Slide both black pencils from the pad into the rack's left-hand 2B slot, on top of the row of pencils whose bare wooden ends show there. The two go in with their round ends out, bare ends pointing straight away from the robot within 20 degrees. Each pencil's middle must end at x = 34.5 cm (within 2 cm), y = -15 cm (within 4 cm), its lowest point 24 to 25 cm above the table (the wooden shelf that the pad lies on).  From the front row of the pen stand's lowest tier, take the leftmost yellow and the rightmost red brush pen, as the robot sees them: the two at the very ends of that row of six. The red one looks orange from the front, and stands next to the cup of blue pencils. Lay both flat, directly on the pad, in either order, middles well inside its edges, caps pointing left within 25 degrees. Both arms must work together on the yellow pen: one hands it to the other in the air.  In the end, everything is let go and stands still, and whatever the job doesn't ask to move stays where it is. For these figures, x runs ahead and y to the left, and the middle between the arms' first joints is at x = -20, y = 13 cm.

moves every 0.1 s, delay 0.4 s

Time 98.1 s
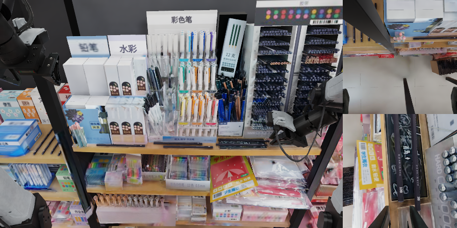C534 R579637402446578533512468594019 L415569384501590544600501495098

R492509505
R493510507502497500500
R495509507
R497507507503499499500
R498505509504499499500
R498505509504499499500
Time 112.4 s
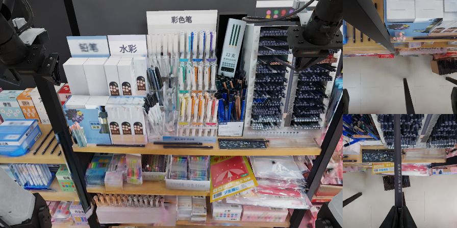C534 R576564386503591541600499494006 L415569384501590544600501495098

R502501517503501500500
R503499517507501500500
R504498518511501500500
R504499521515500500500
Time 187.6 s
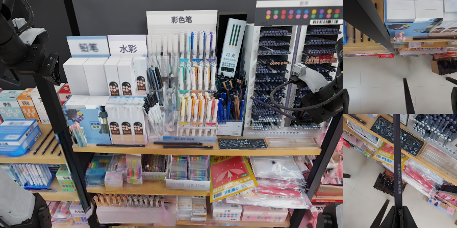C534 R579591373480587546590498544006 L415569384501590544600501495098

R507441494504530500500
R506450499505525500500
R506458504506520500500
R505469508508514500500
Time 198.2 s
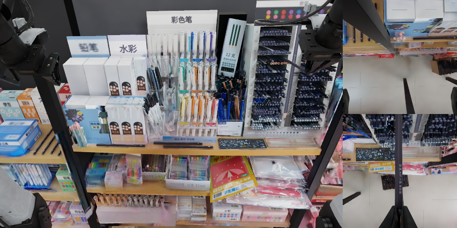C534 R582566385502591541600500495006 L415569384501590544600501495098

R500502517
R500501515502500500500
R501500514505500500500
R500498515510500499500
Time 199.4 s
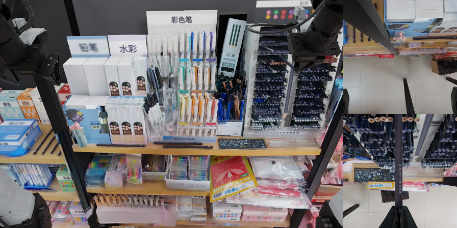C534 R582572398503586550600500495006 L415569384501590544600501495098

R502473532529500499500
R501473535524499499500
R501475540519499499500
R501479541513499499500
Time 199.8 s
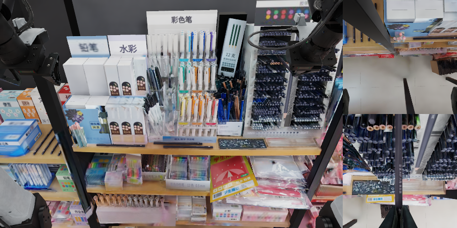C534 R582575401503579562600500495006 L415569384501590544600501495098

R501482539509499499500
R501484535507499499500
R501488530506499499500
R501490526506499499500
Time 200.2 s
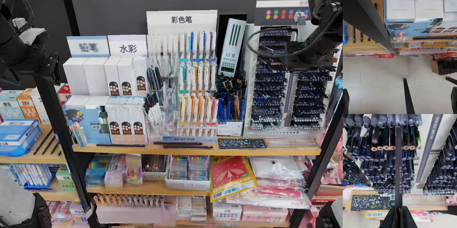C534 R582574407504572569600500495006 L415569384501590544600501495098

R501490523506499499500
R501490519506499499500
R501491517506499499500
R501491517506499499500
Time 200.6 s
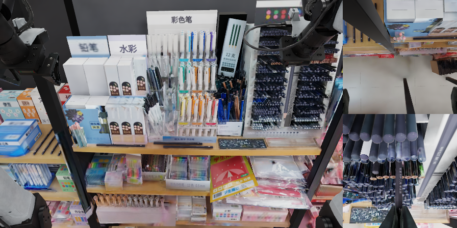C534 R583574415504572569600500495006 L415569384501590544600501495098

R501491518506500499500
R502492518506500499500
R502492516506500499500
R502492515505500499500
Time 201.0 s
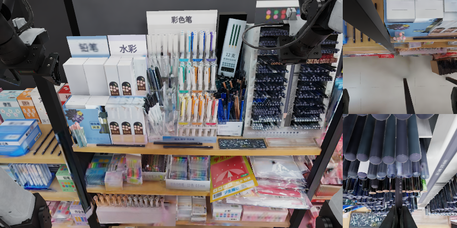C534 R583574418503572569600500495006 L415569384501590544600501495098

R502492514505500499500
R502492512505500499500
R502492509505500499500
R502491508505500499500
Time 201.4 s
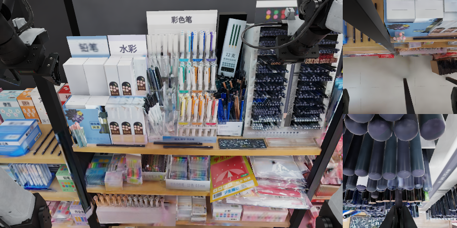C534 R582574421503572570600501495006 L415569384501590544600501495098

R502491508505500499500
R502491508505500499500
R502491508505500499500
R502491508505500499500
R502492508505500499500
R502492508505500499500
R502492507505500499500
R502492506504500499500
R502493505504500499500
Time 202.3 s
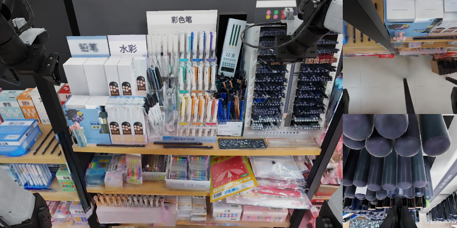C534 R583575422503571570600501495006 L415569384501590544600501495098

R501493504503500499500
R501493504503500500500
R501493504503500500500
R501493503503500500500
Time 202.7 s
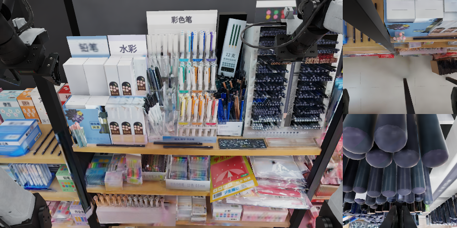C534 R583574423503571571600500495006 L415569384501590544600501495098

R501493503503500500500
R501493503
R501493503
R501493503
R501493503
R501493503
R501494503
R500495502
R499495502
R499495502
R499495502
R499495502
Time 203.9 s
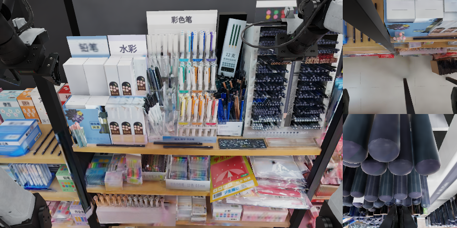C534 R583574424504570572600500495006 L415569384501590544600501495098

R499495502
R499495502
R499495502
R499496502
R499496502
R499496501
R499495503503500500500
R499495505505500500500
R499495507506500500500
R499495508507500500500
R499497506506500500500
R499498503504499500500
R499498501503499500500
R499498500
R499498500
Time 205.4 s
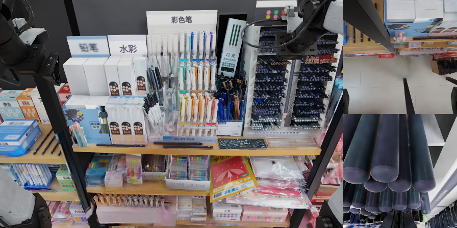C534 R583573426504567574600500495006 L415569384501590544600501495098

R499498500
R499498500
R499498500
R499497499
R499497499
R499496499
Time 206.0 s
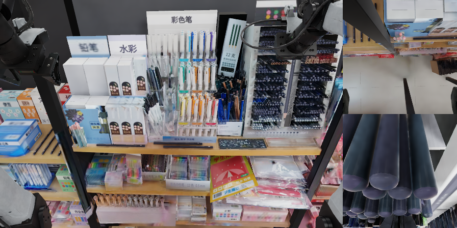C534 R583573426504566575600500495006 L415569384501590544600501495098

R499496498
R499496498
R499496498501500500514
R499496498501500500513
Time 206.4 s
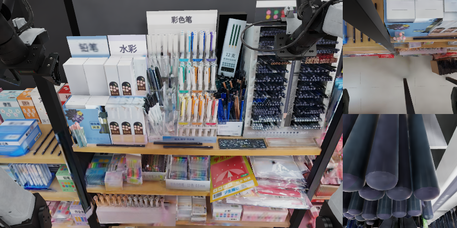C534 R583573426504566575600500495006 L415569384501590544600501495098

R498496498501500500508
R497497498
R497497498
R497498498
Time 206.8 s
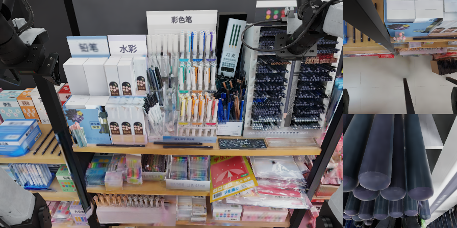C534 R585573426505565576600499494018 L415569384501590544600501495098

R496498496 L505501501501502500460
R496497495 L511502502501504499460
R496496491 L524504504502509498460
R496495488 L535504506504514498464
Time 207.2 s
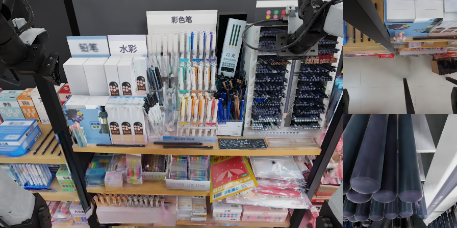C534 R585573427505565576600499494018 L415569384501590544600501495098

R496493482 L544504507506517497474
R495493478 L546503509507518496491
R495497477497499501500 L541502509507516496500
R495503469495499501500 L541501511508516495500
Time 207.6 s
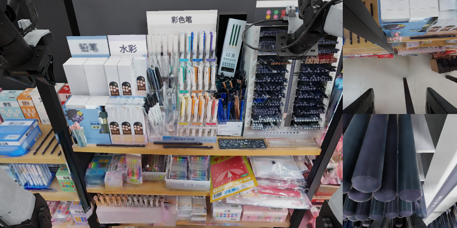C534 R585572426505564577600499494018 L420571385505590543599501488032

R495511461492499501500 L542502511508517495500
R495516459490499501500 L541501510508516495500
R491520456491499501500 L543500510508517495500
R488527454491499501500 L544500511508517495500
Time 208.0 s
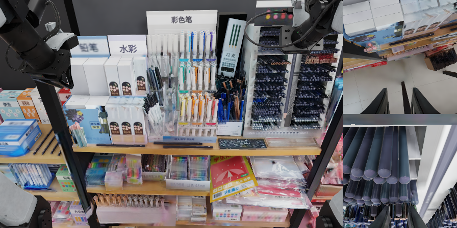C534 R584564422505558582600500494018 L434573387515588545595499470024

R486532456490499501500 L542501511507517496500
R481532465494499501500 L542505514507516496500
R479533472497499501500 L543509517506515496500
R478536476498499501500 L542512517505515496500
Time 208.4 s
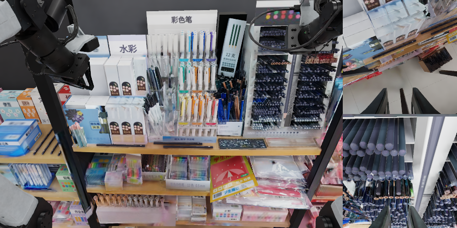C534 R583564412505556583600500495018 L447575389526585546589497454024

R477536482500500501500 L542513520505514496500
R475534488502501501500 L542513523505512497500
R473535490504501500500 L544515524505512497500
R474535492505501500500 L544516525505511497500
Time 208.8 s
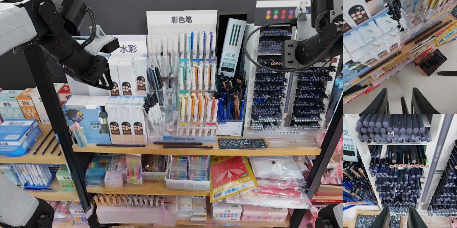C534 R576570403501554584600500499018 L459577391536582545580497441024

R476532493506502500500 L542516526506511496500
R477530494506502501500 L542516526506510496500
R485521495504503501500 L531510520505508496500
R486522495504503500500 L532511519504508497500
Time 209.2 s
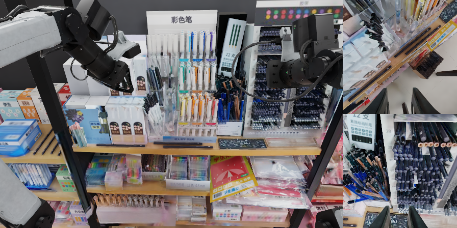C534 R566579400498548588600500503018 L471583397542581542573498432024

R483525495506503500500 L534511520505509496500
R478533492505501499500 L540513522505510496500
R476539494506501499500 L542514524505509496500
R477540497507502499500 L542512526506508496500
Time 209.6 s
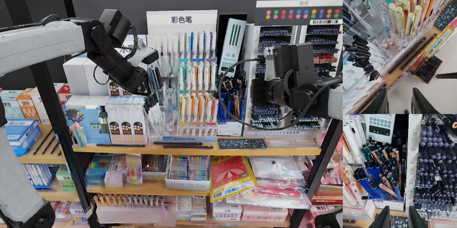C534 R559585399496539592600501504018 L480589403546579540568498427024

R483534499506502500500 L534506523506506495500
R484533501507502500500 L529506520506505495500
R485531503509502500500 L525507518505504496500
R487528501506501499500 L521503514505503496500
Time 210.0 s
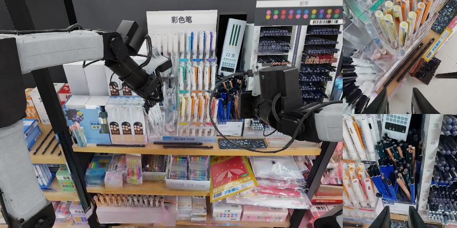C534 R549594397493530595600501507018 L490597408548580536562498422024

R487532501506500499500 L519502512504503497500
R487526503508500500500 L515499509504502497500
R488528502506500499500 L513498509504502497500
R489527502505500498500 L510497507503502497500
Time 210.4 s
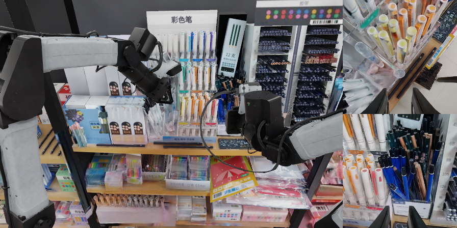C534 R543605398492523597600501508018 L496602413551578537560498420024

R491518504506500499500 L509497506502501498500
R491520505504500498500 L508497505502501498500
R493518504501500497500 L508497505
R493514506 L508497505502501498500
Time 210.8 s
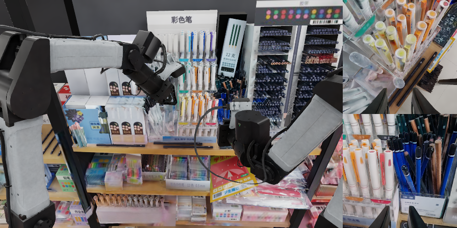C534 R540611400492514599600502508018 L498603414552577537560499420024

R493514506499500497500 L508497504502502498500
R494520507497500496500 L508497505502501498500
R495525506495500494500 L508497504
R496524504494500494500 L508497504
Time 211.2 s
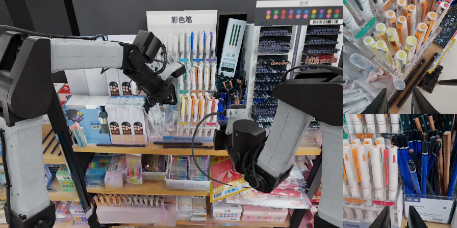C534 R538613402491506599600503508018 L498603414552577537560499420024

R496523505494499494500 L507497504
R497523506493499494500 L507498504
R498525505492499494500 L507497504
R498525503492499494500 L507498504
